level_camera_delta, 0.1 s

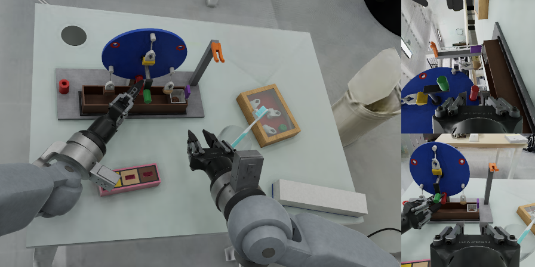R 227 729 372, -14 59 80, 99 0 17, 30. L 109 794 499, 49 6 87, -10 100 -1, 28. Camera 880, 28 86 44, 95 -31 0

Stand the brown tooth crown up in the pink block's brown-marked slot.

R500500500500500500501 L500500500500500500501
